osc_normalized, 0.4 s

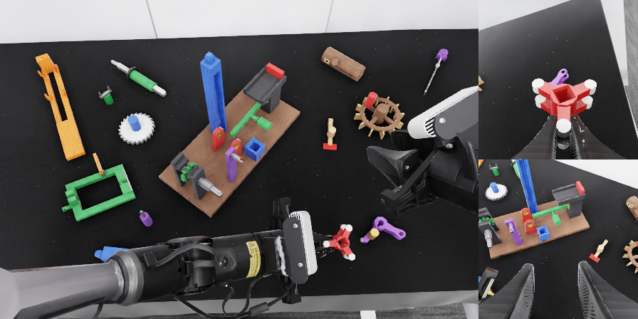R 222 -177 298, 68 41 -61, 51 -86 -2, 32. L 166 -122 112, 22 -85 -48, -94 -5 -34, 9. Camera 2 -3 704, 47 0 -88, -4 -100 -2

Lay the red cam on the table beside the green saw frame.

[0.000, 0.000, 0.000, 0.000, 0.000, 0.000, 0.34, 0.117, 0.276, 0.081, 0.140, -0.262, 0.008, 1.00]
